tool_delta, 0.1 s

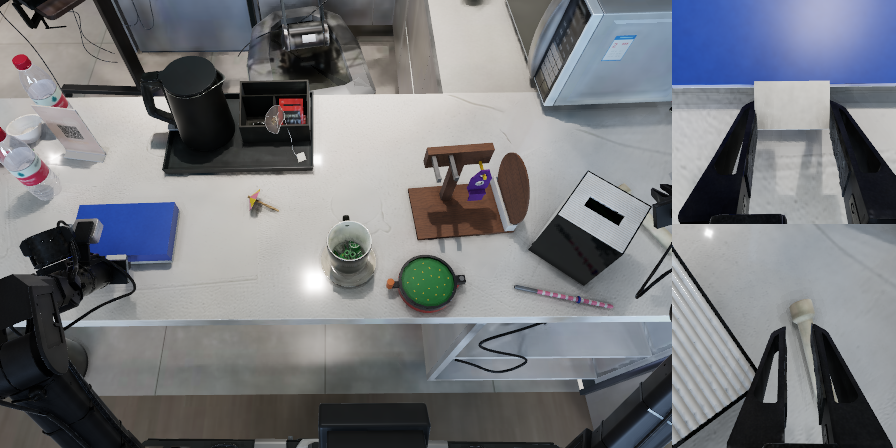R 599 742 475, -4 57 82, 94 -26 22, 15. L -446 875 386, -2 82 58, 100 -1 4, 40. Camera 918, 0 88 48, 100 0 0

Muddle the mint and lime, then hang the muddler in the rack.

R469524507500496496501 L500500500500500500497
